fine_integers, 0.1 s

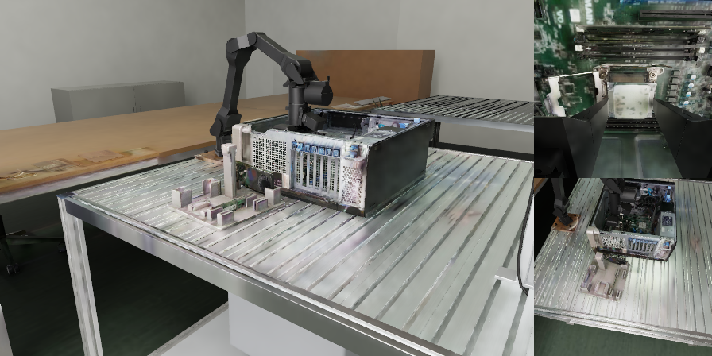R 295 162 82, 0 1 -100, 54 -84 -1, 47. Camera 1390 -309 373, -90 31 -30, 32 95 0
29502,16161,8155,-30064,-8895,27,4699

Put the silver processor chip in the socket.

29529,16233,6372,-29859,-8831,-178,4362
